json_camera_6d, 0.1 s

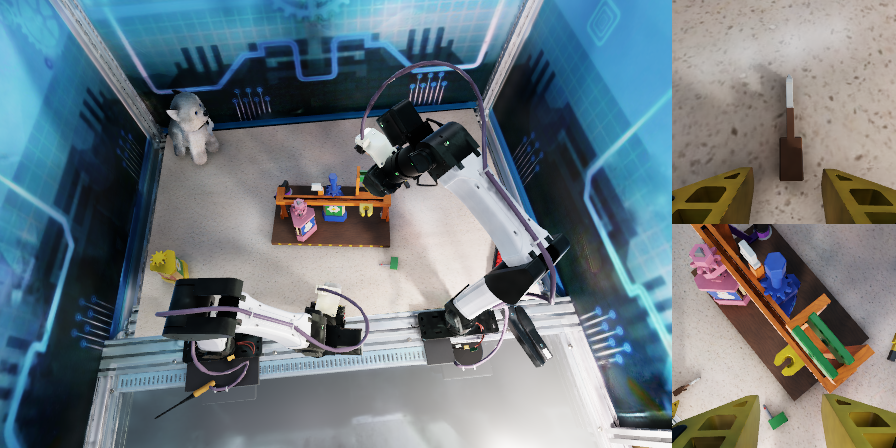R 89 -101 809, -36 11 93, 64 -69 33, 28. L -18 224 970, 13 -22 97, 99 14 -10, 32. Camera 982, -2 -47 -89
{"right": {"position": [0.089, -0.101, 0.809], "rotation": [-0.676, -0.714, -0.180, 0.643, -0.691, 0.330], "gripper": 0.028}, "left": {"position": [-0.018, 0.224, 0.970], "rotation": [0.109, -0.966, -0.233, 0.985, 0.135, -0.102], "gripper": 0.032}}

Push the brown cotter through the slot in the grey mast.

{"right": {"position": [0.089, -0.101, 0.809], "rotation": [-0.676, -0.715, -0.180, 0.643, -0.691, 0.330], "gripper": 0.029}, "left": {"position": [-0.012, 0.219, 0.981], "rotation": [0.097, -0.966, -0.241, 0.986, 0.126, -0.109], "gripper": 0.031}}
